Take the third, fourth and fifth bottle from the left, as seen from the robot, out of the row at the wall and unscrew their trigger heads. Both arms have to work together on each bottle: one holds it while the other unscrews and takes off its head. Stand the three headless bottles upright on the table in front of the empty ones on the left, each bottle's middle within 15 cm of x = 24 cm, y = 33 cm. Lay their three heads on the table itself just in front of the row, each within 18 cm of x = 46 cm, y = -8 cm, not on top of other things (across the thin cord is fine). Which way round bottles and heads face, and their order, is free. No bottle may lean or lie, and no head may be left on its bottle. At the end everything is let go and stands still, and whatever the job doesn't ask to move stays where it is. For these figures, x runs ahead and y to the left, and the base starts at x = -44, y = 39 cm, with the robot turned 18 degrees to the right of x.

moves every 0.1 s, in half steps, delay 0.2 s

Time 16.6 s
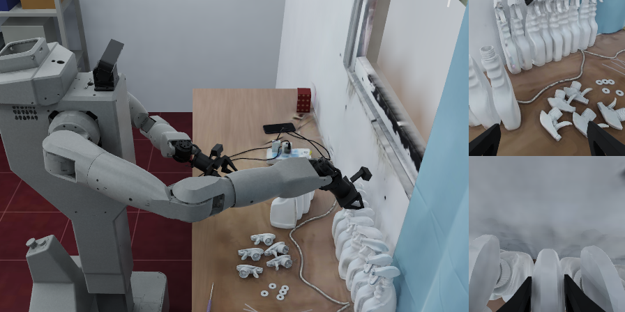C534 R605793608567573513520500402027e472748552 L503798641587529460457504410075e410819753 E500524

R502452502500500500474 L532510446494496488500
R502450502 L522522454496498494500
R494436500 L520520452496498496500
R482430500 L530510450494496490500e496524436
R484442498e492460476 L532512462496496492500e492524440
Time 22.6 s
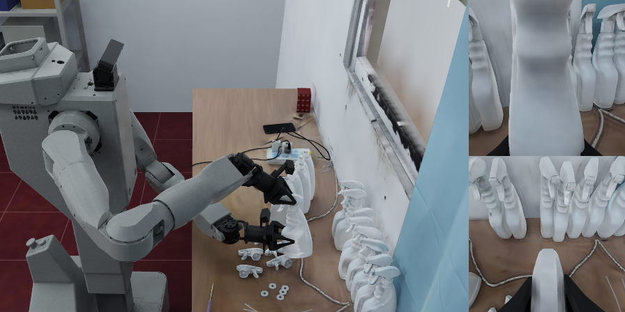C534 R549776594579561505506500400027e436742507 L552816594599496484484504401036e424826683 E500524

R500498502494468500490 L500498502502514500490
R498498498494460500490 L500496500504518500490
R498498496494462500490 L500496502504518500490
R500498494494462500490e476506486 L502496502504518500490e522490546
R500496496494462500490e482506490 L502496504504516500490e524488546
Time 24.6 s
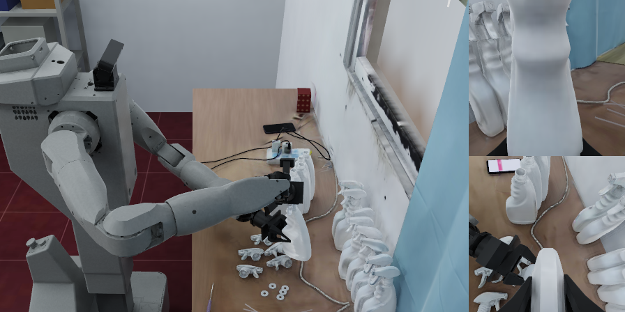C534 R547769595524568569597485481027e437737507 L552815594576500435435510424036e435821708 E500524

R496490498 L502494502
R498486498 L502496502
R498484498 L502496502
R498480500 L502494500
R498480500 L502494500
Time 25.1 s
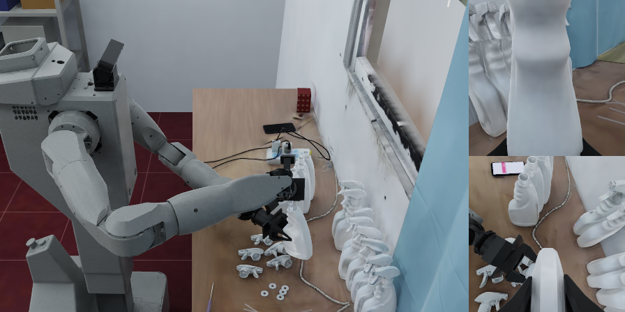C534 R546769595522569569597487482027e438738507 L552816595576500435436510424036e435821709 E500524

R498482500 L502494502
R498488500
R498494500
hold
hold
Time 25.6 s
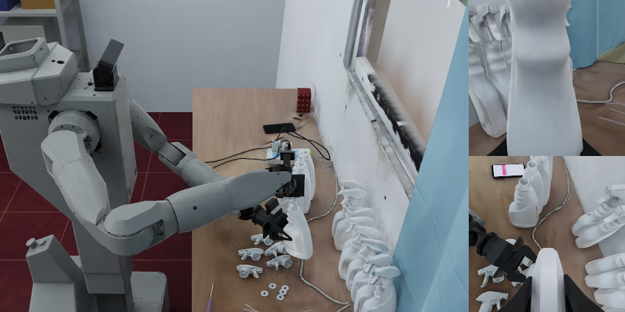C534 R546766595523569568597486482027e438737507 L552815595576500435436510424036e434821709 E500524

hold
R518498476494498490505 L476498518500494502505
R536498452488496480500 L452498536498488504500
R546504438488498478500 L432498540498492504500
R544514436490498480500 L430518546502492506500
R540522438490498484500 L438516548502492504500
R536538446490498484500 L438508546500492502500
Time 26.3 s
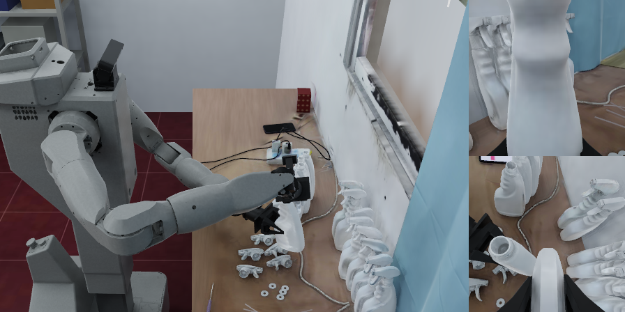C534 R553766585530570564595471487027e437737507 L543813602581501441441508420036e428824715 E500524

R532552454490498484500e498526500 L438502544500492502500
R526564458490498486500e496530500 L436502546500492504500
R514552472494500494500 L458504528e454512520
R512550472494498492500 L462506534500496502500e452512520
R520550470492496486500 L456506544500494504500
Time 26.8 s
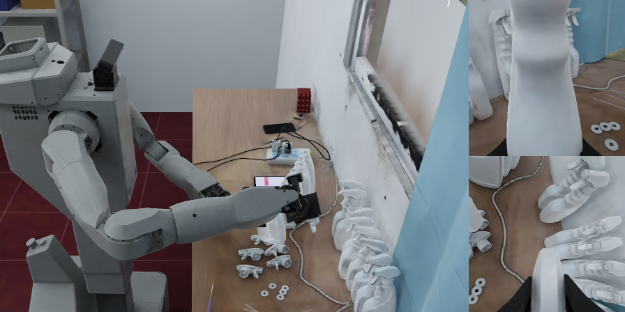C534 R560778575538571559591459491027e437741507 L529814612584501446446507416036e416829725 E500524

R524560462490498484500 L440498546500494504500
R512546476494500492500 L462506534502494502500
R508552478494498492500 L472510542500494502500
R518556472492496486500 L474508558500494504500
R524564462490498484500 L468498568498492504500
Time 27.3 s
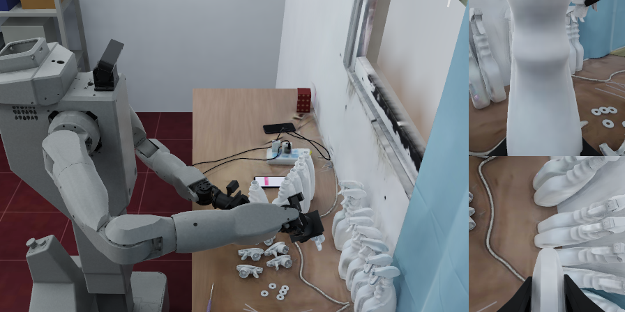C534 R564789569544570556586448497027e436745507 L520816621587504451451506413036e405830732 E500524

R512544474492500492500e500524504 L480502548500494502500
R508550480492498494500e500528504 L488510546502496504500
R516558478492496488500 L496506558500494504500
R522570468490496484500 L496502574500492502500e460492534
R510550478494498492500 L498504552e468494522
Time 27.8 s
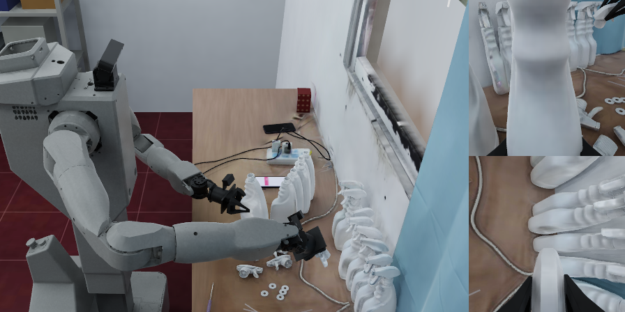C534 R569800561553567552578437503027e435750507 L517815635590505456456504411036e398829740 E500524

R508552480494498494500 L496512544500496504500
R516554474492496488500 L500510550500496504500
R524560468490496484500 L506502568498494504500
R512546478494498492500 L506502552
R506554484494498492500e502530510 L502506548500494502500
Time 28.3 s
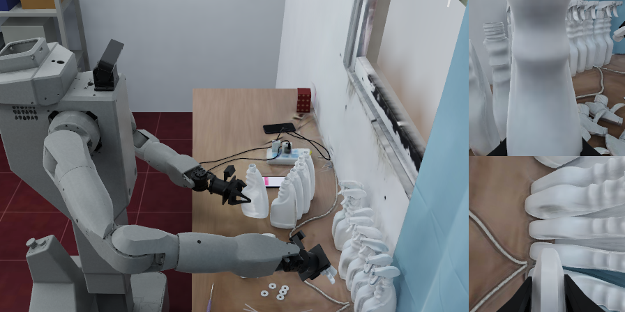C534 R574812554559564549569428510027e437755509 L519815650592505462461503408036e393828747 E500524

R514556484492496486500e504534514 L504504556500494502500
R516568480492498486500 L504508568500494504500
R506578484488496488500 L510506580500492502500e472484530
R506570492490496486500 L510506578500492502500e472484526
R508562498490496486500 L504512570500492506500
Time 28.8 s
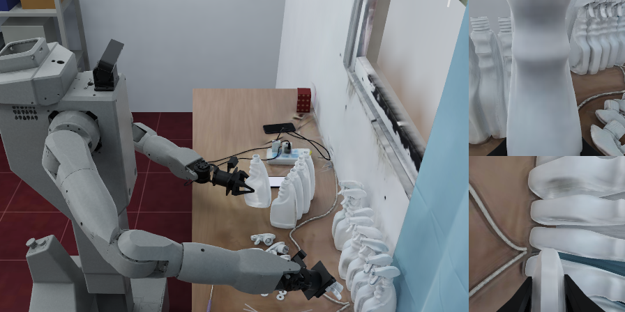C534 R577826549566560546560422517027e438762512 L522816667594506468467503405036e389824754 E500524

R506564500488496484500 L504520564500492506500
R506566504488494482500 L504526566500492504500
R502558504492496486500e502540522 L506522560500492502500
R498550504496498496500e500534518 L504546542500492504500
R494540504 L500564528498490506500
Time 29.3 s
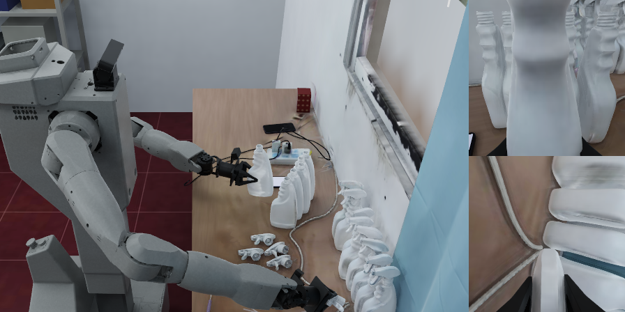C534 R580839548573553543546415527027e439768516 L524819683597508475475501403036e384822759 E500524

R496524500 L500552516500492506500
R498510500 L496532504
R500508500 L496518498
R498506500498500500514 L498510498500502500528e490504490
R496504502498500500509 L498504498500502500528e492504490
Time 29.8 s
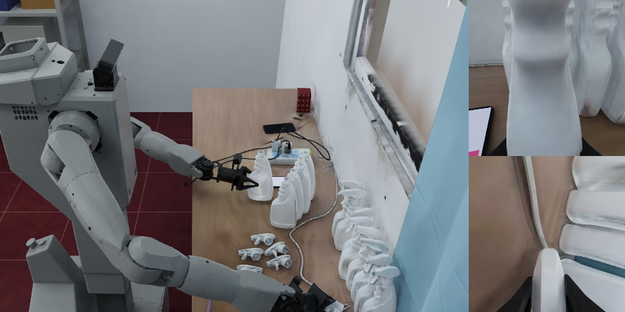C534 R580844549573552544545415526027e439772518 L524830688597511480480500402036e381822759 E500524

R476504502498500502505 L498502498500500500518
R458504506 L496506498
R440502500 L470502504
R432502492 L444496510
R448484490506508504500 L422494512500502502513
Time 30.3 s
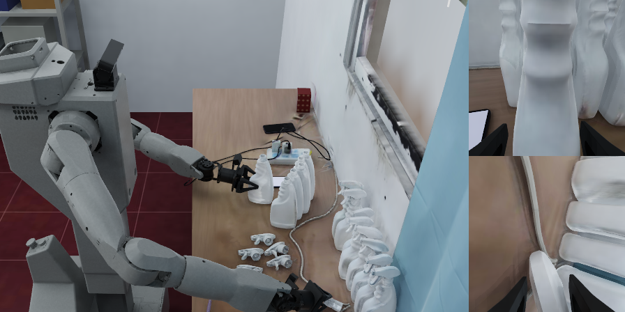C534 R574843551573552544545415526036e435771514 L524830688597510480480500402062e378822759 E500524

R466466494514514508500 L420492518500502502513
R480450498518518510500 L422488518500500502508
R490462502510510506500 L450494508
R496454514510510504500 L456494482500504500500
R500444524516518508500e486494492 L452488462500506498500
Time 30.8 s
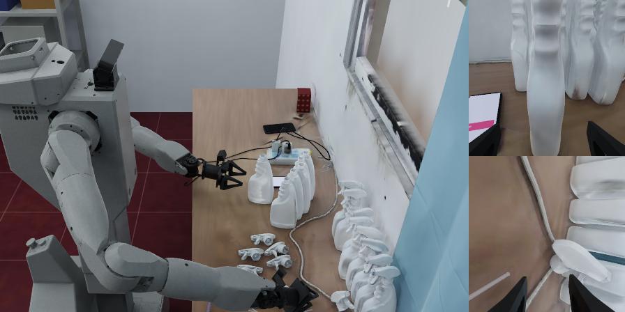C534 R565837550574553541553416514036e427767506 L506827690597510479479500402074e367817765 E500524

R500438534518516508500e488494492 L450478456500506496500
R502448532516516508500 L466488440498510498500
R502460532514516512500 L486494432498510498500e500526462
R508454538516516510500 L498492424498510498500e508534450
R510464530512510506500 L502488446
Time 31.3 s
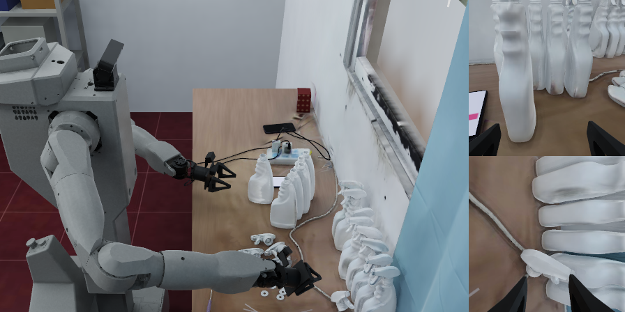C534 R566825557576554536560420494036e425765505 L498826679596508473473500404074e364818765 E500524

R512458532512510504500 L502488444498506498500
R512456536514514508500 L500490436500508496500
R512448546516514508500 L502488426500510496500
R510460536510508504500 L500488444498506498500
R510460534510510506500 L502488448498506498500
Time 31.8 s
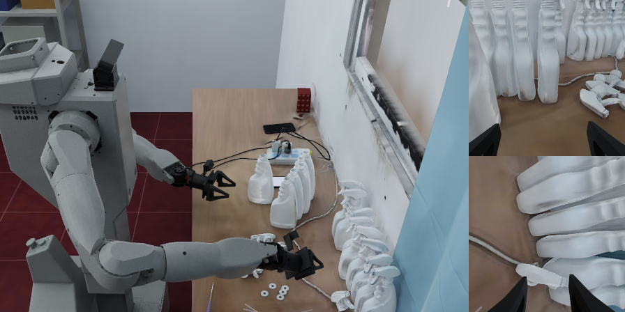C534 R569815563577555533563426476036e428765506 L498824663594505467467500406074e367824756 E500524

R510458534514516508500 L500490436500508496500
R514446544518516508500e520508516 L502490424500510496500
R510462538512508506500 L502490444498506498500
R508468538512508506500 L506488446498506498500e514518454
R504472538514514510500 L510490436500506496500
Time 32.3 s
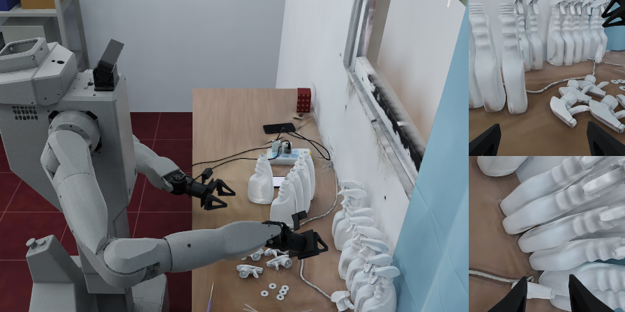C534 R573802571578555530563432461036e432765509 L497822648592503461461499408074e371829747 E500524

R510458542516516510500 L514492426500506496500
R510462536510510504500 L508488442
R514458536512510504500 L520488450
R516458536514514508500 L530494442502498498500
R522450538516516508500 L542494434
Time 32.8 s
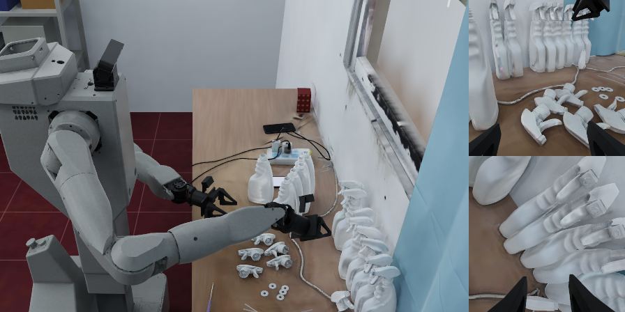C534 R574796579577558528562443447036e437766513 L499821635591500458458499409074e376834735 E500524

R516464534512510506500 L526486446
R522464530512510506500 L530486452498498498500
R530462526514514508500 L540490450500496496500
R538456524514518508500 L548496446502494498500
R526464530512510506500 L534486452e526504440
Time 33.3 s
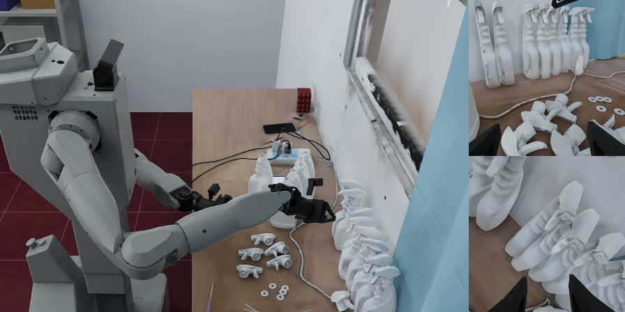C534 R579787585576560524558454433036e444766520 L508821623592500461461501408074e384837722 E500524

R538454538516514508500 L542460446500496496500e534502426
R556444536522524512500 L554444430500494496500
R544460524514516508500 L540456448
R516478530506500502500e520484518 L518464476
R498500510e502486498 L502488498
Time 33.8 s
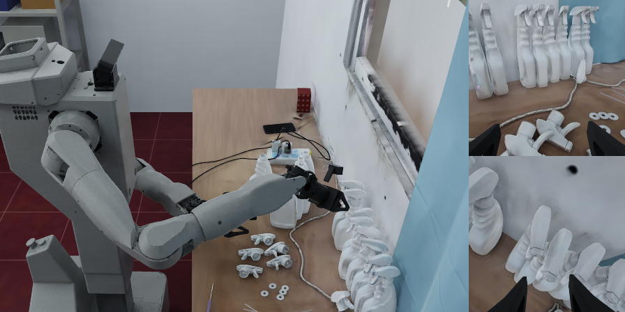C534 R590774591575562521549468419036e453766529 L519814609593498464464502407074e392838708 E500524

R502506488 L498512502
R502502490 L498508502
R502502496
hold
hold
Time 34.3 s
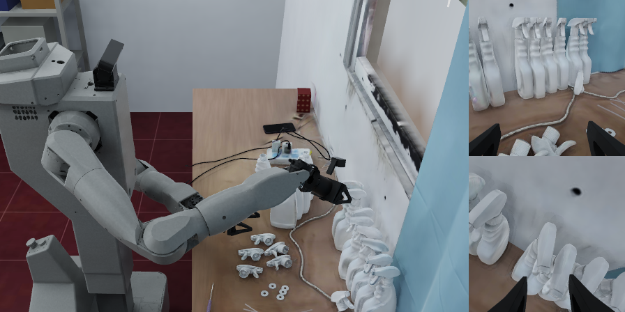C534 R589774593575563523551469420036e456765532 L519812608593496464464502407074e396838704 E500524

L500496500
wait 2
R514504504508512506495 L514498484500500498500
R530510508516524514495 L526500470500498494500
R536518522520526518500 L536504462500496494500
R534520534518522518500 L536488456498498492500
R536504524516524516500e540444538 L536486456496498490500
R542484512518528514500e540446544 L536490460498498490500
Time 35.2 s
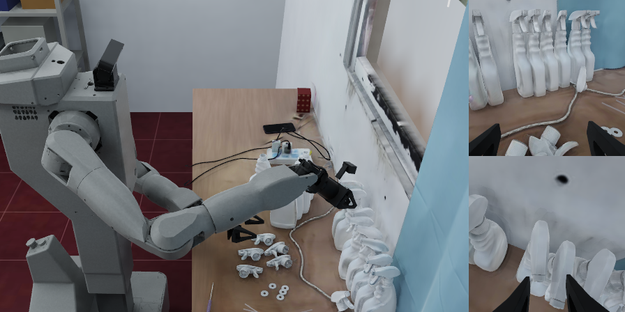C534 R595782594570570516538484409031e461764539 L525816603594495466466504406074e399837699 E500524

R546484512518526512500 L522496474
R546504514516526514500 L508492488
R536536524510514510500 L500488498
R526554528504502506500 L500492498
R518546514e510484520 L500492500
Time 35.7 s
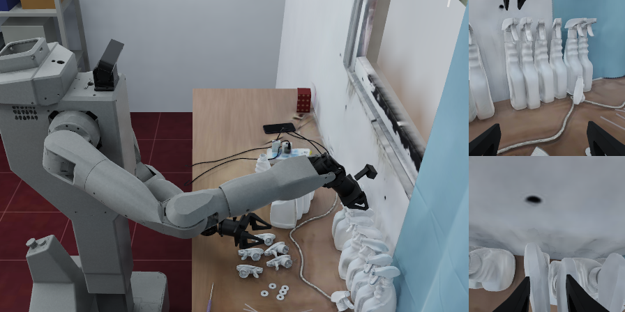C534 R606783595565576510516499401031e469758550 L529815598594491467467505406074e404835693 E500524

R514528502e508478508 L500494500
R512502496 L500494500e512494510
R514482498 L500494500e514494510
R506486502500500498469 L502494500
R502494506500500498469e502486496 L502496502
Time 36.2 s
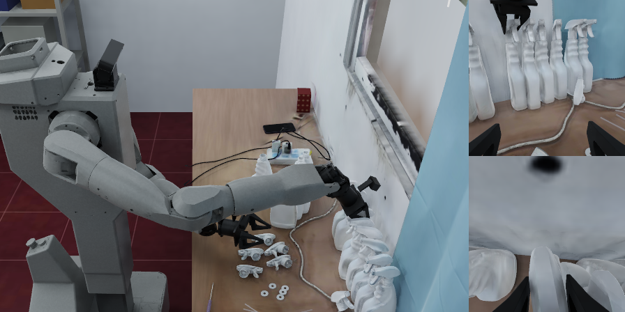C534 R608793596563577511517500401031e471757555 L528815597594490466467505406074e404835694 E500524

R500494506500500498475e500486496
R498494502500498500475
R500494502502498500476
R500470502
R500448500
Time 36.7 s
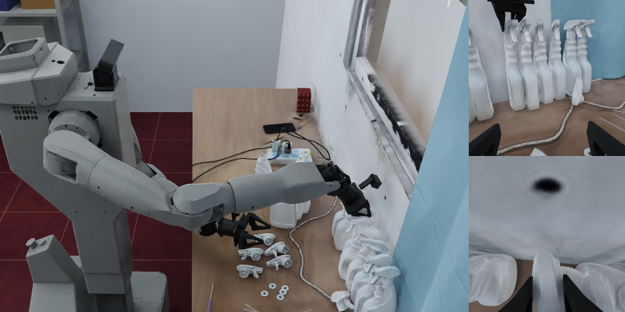C534 R609792597564576511517500401025e472755555 L529815597594490467467505406074e405835695 E500524

R490428500
R482408502
R482426504e494452468
R462460502e482466450
R440476498
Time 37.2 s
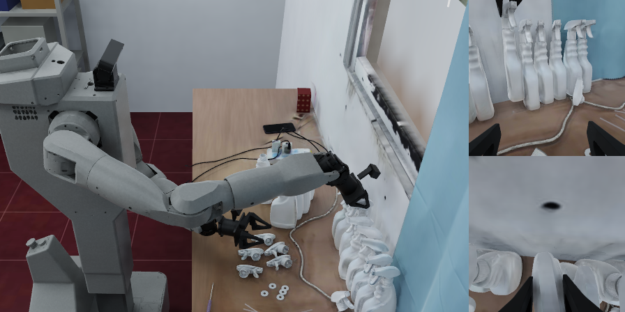C534 R605780598563577512517501401025e470752550 L529815597594490467467505406074e405835695 E500524

R426484502 Le510494508
R452502496 Le512494508
R452508498e474478452 L500496500
R440498500500502498490e468470442 L500496498
R424480506 L498498498
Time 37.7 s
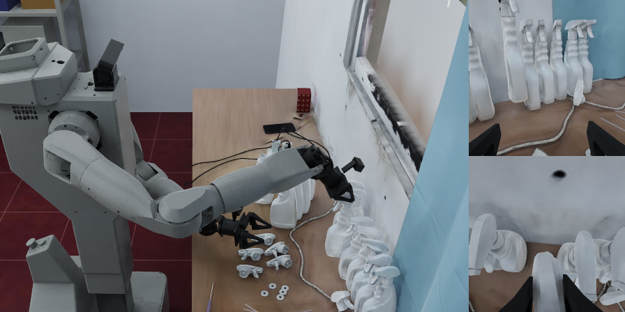C534 R592780597563577510516500401025e464750537 L529815598594490467467505406074e406835696 E500524

R456470494502502494490
R454486490502502494490
R440496488502504490490e460480446 L500496498
R420498500504502490490e452480438
R448496488500504494490
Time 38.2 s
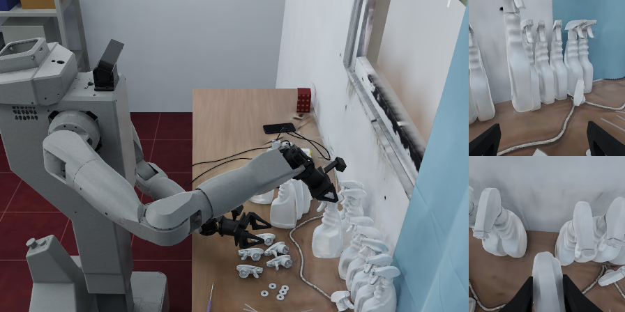C534 R577777599567573510515500401025e456747526 L529815598594490467467505406074e406835696 E500524

R454482486500506490490
R442486488502506488490 L500496500
R426494502504502490490
R448502490502504494490e464488466 Le508494508
R458502488500504494490e470484472 Le510494508
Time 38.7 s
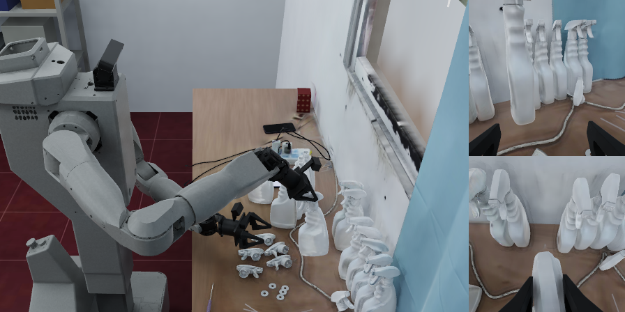C534 R562776597574567508511500401025e447746516 L529815598594490467467505406074e407835696 E500524

R462492492500502494490 L502496502
R464482500502500492490 L502498504
R472488496502502494490
R476494494502502496490
R482494496502502496490
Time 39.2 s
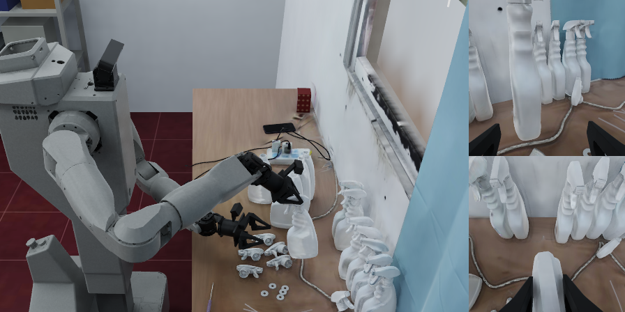C534 R553777595577564506508500400025e440745510 L529815597594490466467505406074e407835697 E500524

R484498498e490480490
R484498498e492476490 L500496500
R484488498500500496490 L500496500
R488478500502502494490 L500496500
R492488500 L500496500
